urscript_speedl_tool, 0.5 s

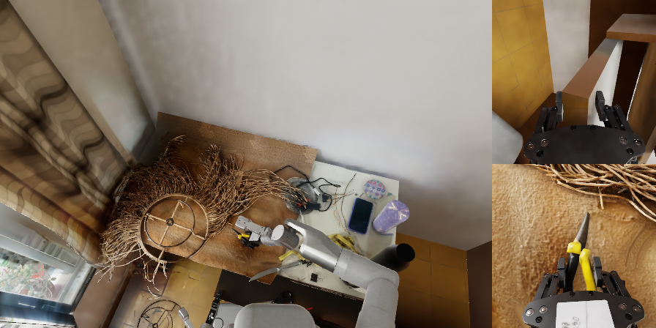R -15 1262 367, -55 80 24, 38 -1 92, 33. L -137 1456 163, 26 41 87, 12 -91 40, 39. Camera 1311, -1 87 49, 100 1 0

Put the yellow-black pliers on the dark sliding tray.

speedl(in_tool([-0.007, -0.144, -0.004, -0.07, -0.01, 0.10]), a=5) # right
rq_move(255) # right
speedl(in_tool([0.000, 0.000, 0.000, 0.00, 0.00, 0.00]), a=5) # left
rq_move(255) # left
